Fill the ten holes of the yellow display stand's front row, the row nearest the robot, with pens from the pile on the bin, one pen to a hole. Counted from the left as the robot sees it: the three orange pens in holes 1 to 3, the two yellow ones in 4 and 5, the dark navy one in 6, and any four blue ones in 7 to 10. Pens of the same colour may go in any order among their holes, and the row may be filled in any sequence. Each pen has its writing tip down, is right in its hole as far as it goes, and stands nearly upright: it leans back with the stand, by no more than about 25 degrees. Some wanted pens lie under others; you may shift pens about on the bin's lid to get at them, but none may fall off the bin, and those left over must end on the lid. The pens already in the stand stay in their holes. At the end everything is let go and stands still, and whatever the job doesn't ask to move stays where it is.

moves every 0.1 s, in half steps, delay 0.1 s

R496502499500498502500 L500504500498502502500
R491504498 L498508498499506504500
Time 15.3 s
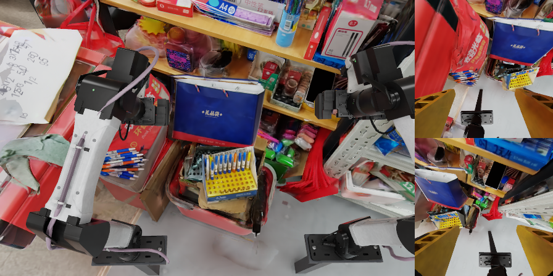C560 R586663364502587550600499499094 L459667366501589545600501496094

R468512495502486508500 L491526498495522513500
R445518492505476515500 L487542497491536523500
R407528480512458524486 L480556494489556533484
R380532470516446533486 L474566494486572540484
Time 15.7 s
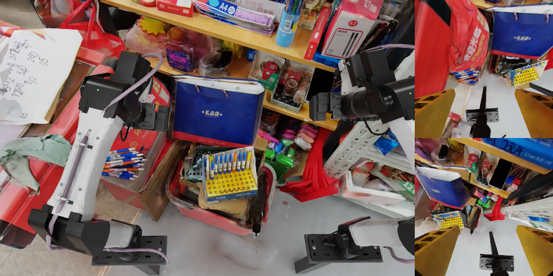C560 R582666366496586551600502504091 L458673365499592539599508486090

R362536461520436536479 L470574492485584544475
R353542459523432538486 L467572491483590545483
R351546456527434537479 L467572489483594543475
R352548451531436536485 L465570491481596541483
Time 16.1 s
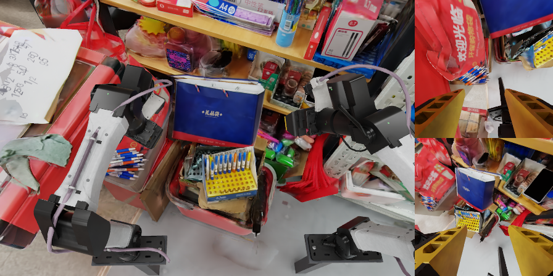C560 R560673364463573558592517536063 L454688363494596528583521448058

R355550449536440533479 L465574491478598540475
R361552449540444532485 L466576493476600538483
R366556450543450529479 L460582495473596535475
R370558451545454529485 L454584494472592531483
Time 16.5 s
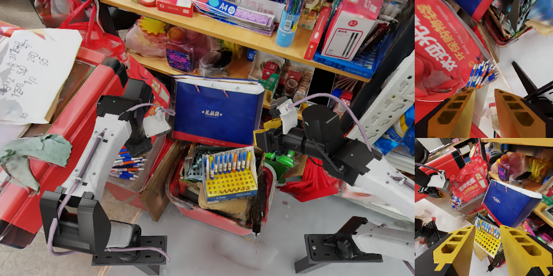C560 R533680361431545557570522568035 L450702361488597520546523414025

R373568455546462522493 L454572496477576524492
R378580460545468519500 L458556497480562519500
R402574467538480512500 L467536499488540511500
R425566476532488507500 L471524500494526508500
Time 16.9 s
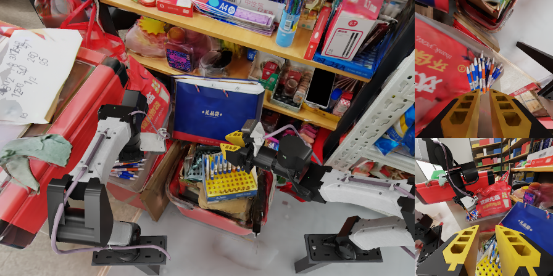C560 R510686355413510548549511586025 L443714359484598513512515402013

R456542485521496501500 L482512502499514504500
R475526491514498499500 L488504503498510502500
R491508496508500498500 L493500504
R495500497 L495500503
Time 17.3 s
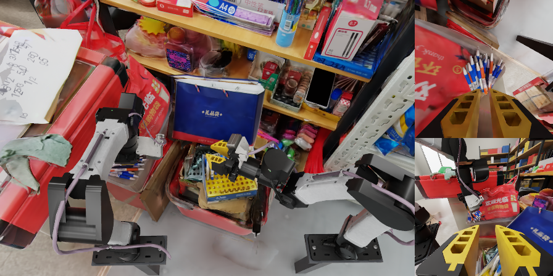C560 R502693353411502545545503589025 L441716359483598512504513401013

R497500497 L497500505
R497500497 L497500503
R497500497 L497500503
R497502495 L498500502
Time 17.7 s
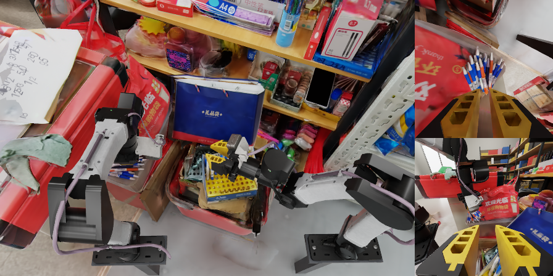C560 R502693353411502545545502589025 L440716359483598512502512401013

R497500497 L498500502
hold
hold
hold
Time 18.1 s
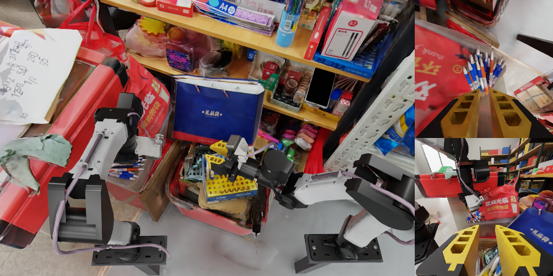C560 R502693353411502545545501589025 L440716359483598512502513401013

hold
L504510516505494497500
L505522530509488494500
L507540539508480492500
L507556541508474488500
L508548525504478489500
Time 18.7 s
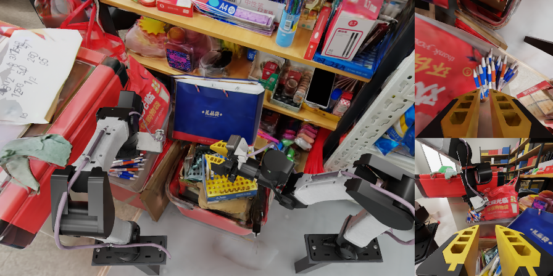C560 R502693353411502545545501589025 L440720366483597518506520402013

L506536507500484490500
L505520497498490492500
L505512497499492494500
L507508494499494494500
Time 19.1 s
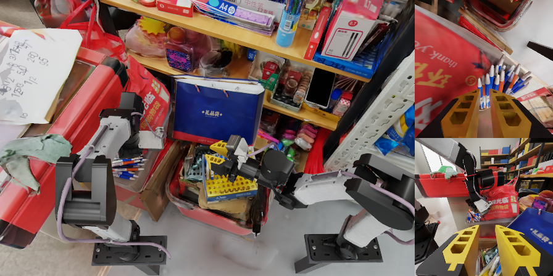C560 R502693353411502545545501589025 L440725369484597519512521403013

L507506494499494494500
L507506494499496494500
L507506494499496496500
L505504497
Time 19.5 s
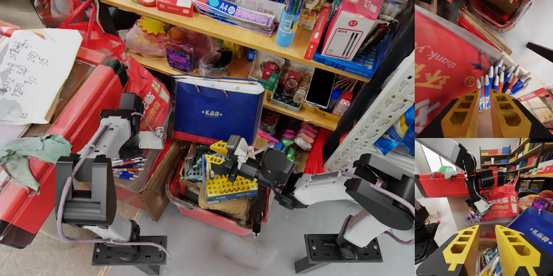C560 R502693353411502545545501589025 L440726369485597518514520403013

L504502499
L504500499
hold
hold
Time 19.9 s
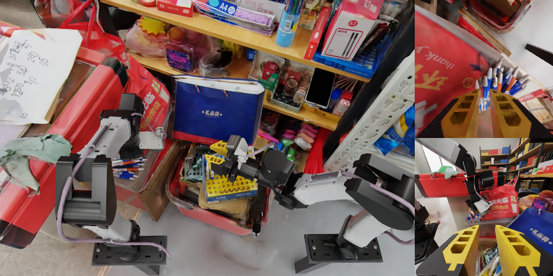C560 R502693353411502545545501589025 L441726369485597518516520403013

hold
L503504503500502498505
L505506505500502498505
L508510506
L508514506497504497500
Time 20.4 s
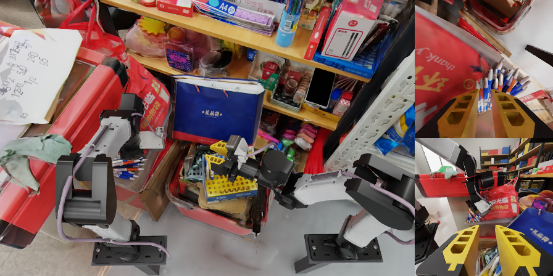C560 R502693353411502545545501589025 L441727369486597518516520403017

L505514503
L504512499
L502510498496502499500
L501514496494502499500
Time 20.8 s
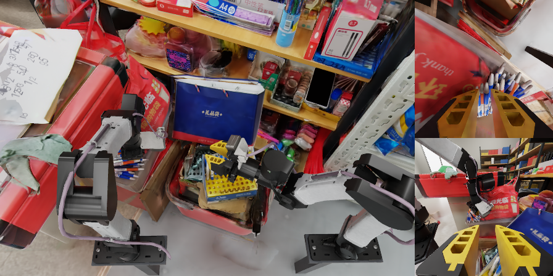C560 R502693353411502545545501589025 L442729370488598517516519403017

L502512498494502501500
L502508498
hold
hold
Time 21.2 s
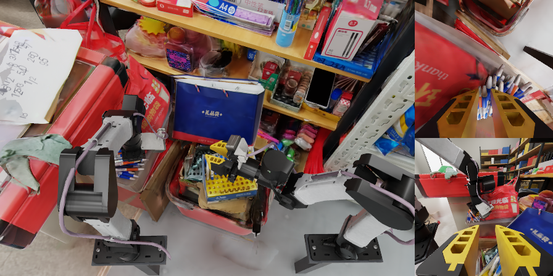C560 R502693353411502545545501589025 L442730369488598515516517403017

hold
hold
L498502500498502500489
L498500500498502500489
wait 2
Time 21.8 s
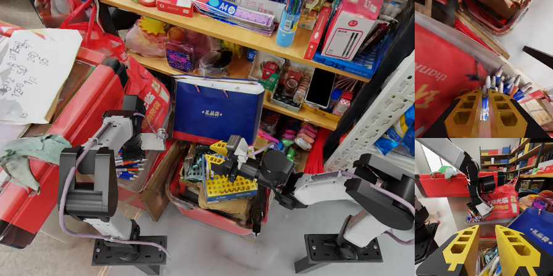C560 R502693353411502545545501589025 L442731369488598514516516403008

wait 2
L500492502502502500500
L501484504506502501500
L500472508510500500500
L500460510516500498500
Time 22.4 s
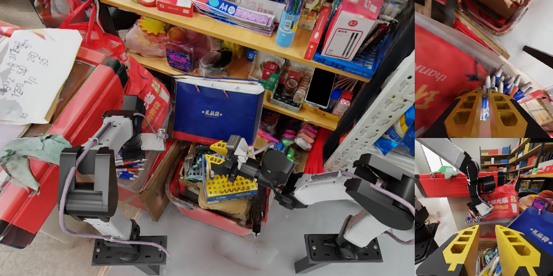C560 R502693353411502545545501589025 L442731369488598514515516402008

L501454512518500500500
L501452512518500500500
L500464508514500499500
L500472508510500500500
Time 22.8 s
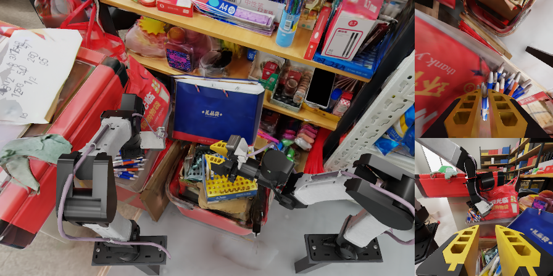C560 R502693353411502545545501589025 L442727370488597519515521403008

L499474506510500500500
L499476506510500500500
L499476506510500500500
L499476506508500500500
L499482506506500501500
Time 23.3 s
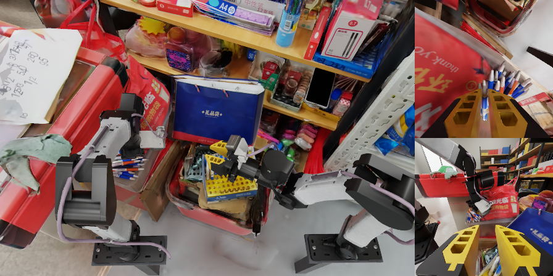C560 R502693353411502545545501589025 L442726370488597521515523404008

L499490504
L499492504
L499494504
L499494504
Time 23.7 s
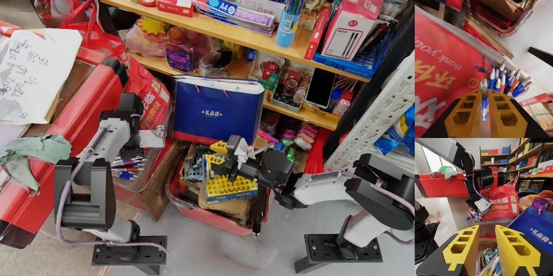C560 R502693353411502545545501589025 L442725370488597522515524404008

L499496504
L498496502
hold
hold
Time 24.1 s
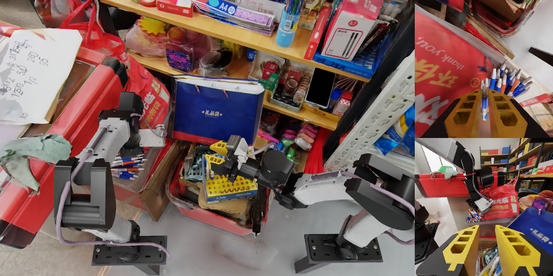C560 R502693353411502545545501589025 L442724371488597523515524404008

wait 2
L504498501
L510494500
L522486499
L532478497
R500498498 L541470499503488495500
L543468499502476491500
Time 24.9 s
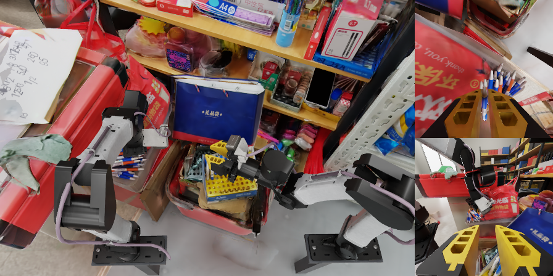C560 R502693353411502545545501589025 L446722370489597522512523404008

R502496498 L549466497499446478500
R504496499 L552466496497418468500
R504494499 L552472496490386457500
R503494497 L552484494483364451500
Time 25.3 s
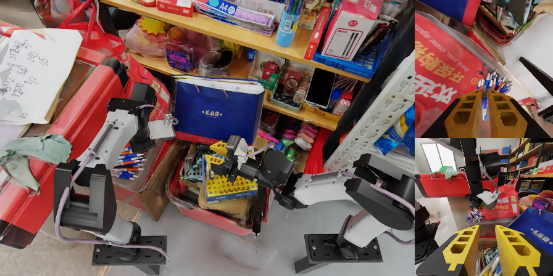C560 R502693353411502545545501589025 L452713369491598520536521409008

R503494497 L550494493472348449500
R505492497 L550498493466340450500
R505492497 L552494494461336455500
R505488497 L548494495454334459500
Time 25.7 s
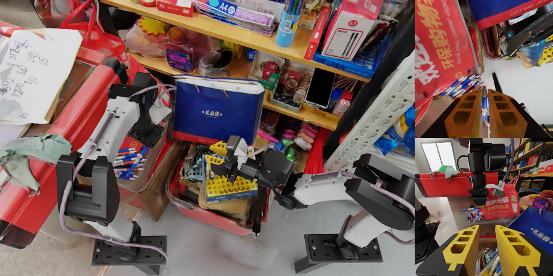C560 R501693353411503545545501589025 L459709368504600507588500453008

R505488497 L548492495447334465500
R505488497 L548492495440336470500
R505490497 L548492495436342478500
R505490497 L546492496432346482500
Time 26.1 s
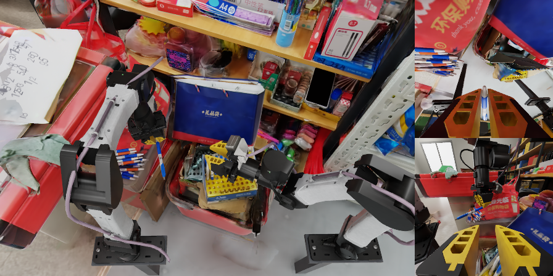C560 R502693352411503545545501589025 L464705366519598493594484530008

R506494499 L538496498438370487500
R504500499 L531500499444392490500
R504504499 L523506501459428493500
R502504500 L515510503472452496500
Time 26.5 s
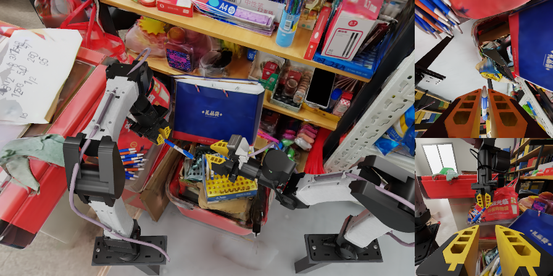C560 R502691352411501545545501589025 L469702365531594484560494580008

L511512502481472496500
L506514501485482497500
L504514501487488497500
L504514501487490499500
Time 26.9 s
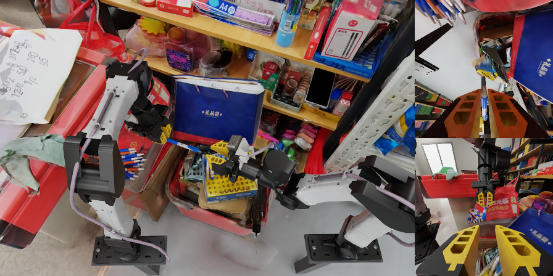C560 R502691352411502545545501589025 L470702365534592483549498587008

L502512502491492498500
L500508502496496499500
hold
hold
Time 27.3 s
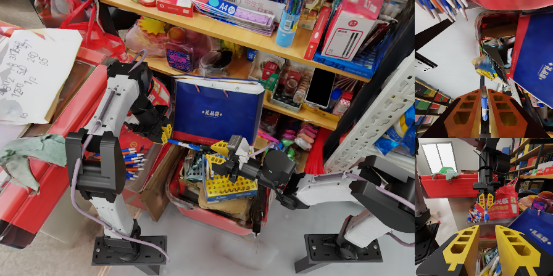C560 R502691352411502545545501589025 L471703365536591480545502589008

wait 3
R491502504
R481504508
R465508516
R450512526
R449506528
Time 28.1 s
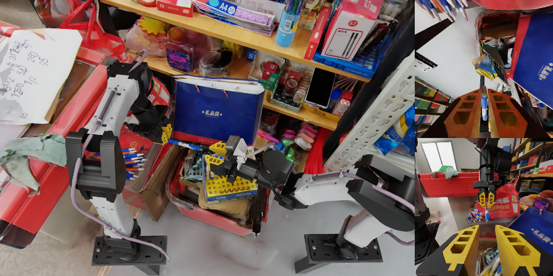C560 R500693353411503545545501589025 L471703365536591480545502589008

R455500527503500505500
R468494520503500505500
R478494513
R484492510
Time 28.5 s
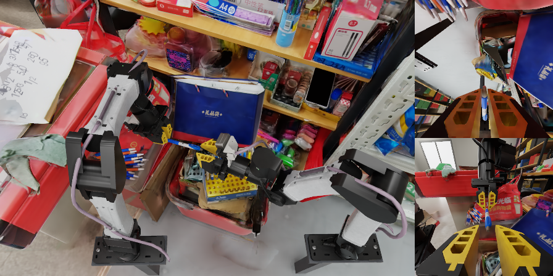C560 R495694355411503545545501589025 L471703365536591480545502589008

R486492509
R486492509
R486494509
R489498507
R493500504
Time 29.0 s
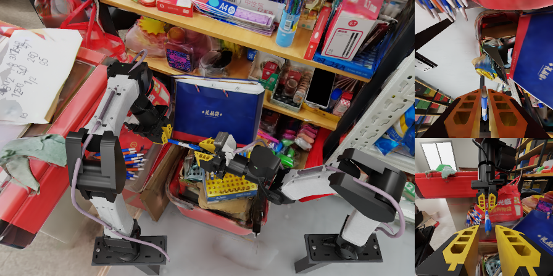C560 R494694356411502545545501589025 L471703365536591480545502589008

R497498503
R498496500
hold
hold
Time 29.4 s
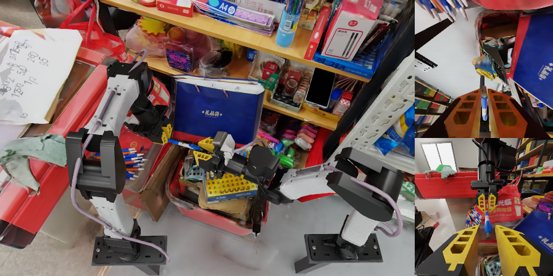C560 R493694356411502545545501589025 L471703365536591480545502589008

hold
R500500500500500500476
R500500500500500500476
R500500500500500500491
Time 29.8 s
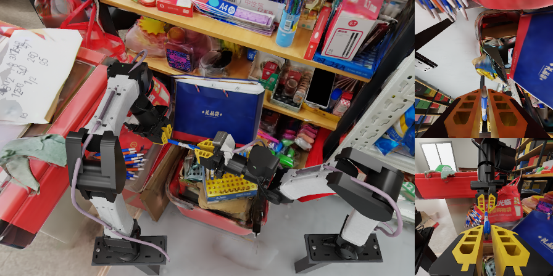C560 R493694356411502545545501589010 L471704365536591480545502589008

R500500500500498500491
R500500500500498500491
L500500500500500500515
L500500500500500500515
L500500500500500500509
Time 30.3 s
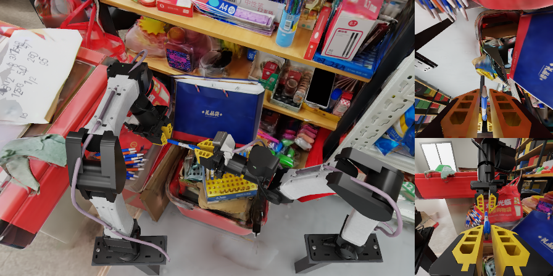C560 R493694356411502545545501589010 L471704365536591480545502589017

hold
hold
hold
hold
L500498500
